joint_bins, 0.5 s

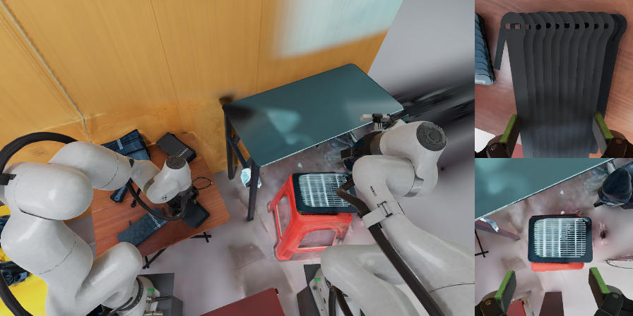R joints -4 -63 -8 -161 -2 126 -6, 347 -446 389, 47 2 -88, -1 -100 -2, 91. L joints 39 15 -61 -153 30 151 -93, 338 205 35, -9 6 -99, 70 -70 -10, 89. Camera -152 -7 1140, 57 -3 -82, -6 -100 -1

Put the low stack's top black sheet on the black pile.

128 128 128 128 128 128 128 255 114 137 145 130 146 133 115 216
